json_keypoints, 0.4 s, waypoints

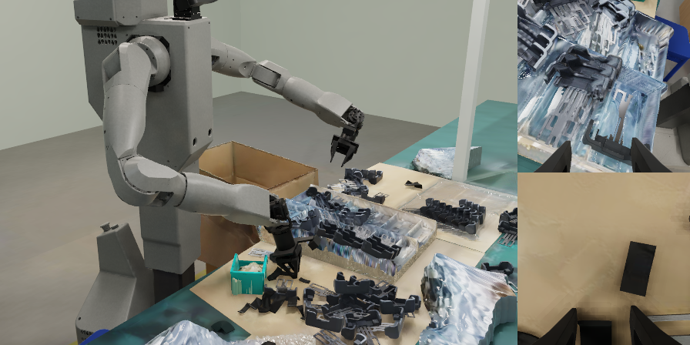R 531 -209 15, 31 5 -95, 6 -100 -4, 36. L 537 310 203, -14 -81 -56, -96 -4 29, 41. Camera 957 -1721 909, -32 88 -34, 94 34 0
{"right": {"points": [493.9, -216.0, 129.1, 528.8, -181.6, 16.1, 532.4, -237.3, 14.0]}, "left": {"points": [553.9, 407.6, 271.0, 508.3, 308.9, 212.0, 566.3, 311.2, 194.4]}}

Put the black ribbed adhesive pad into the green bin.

{"right": {"points": [490.2, -215.0, 122.6, 525.1, -183.6, 9.3, 528.9, -233.9, 7.8]}, "left": {"points": [553.9, 407.6, 271.1, 507.8, 308.9, 212.1, 566.8, 311.2, 194.3]}}
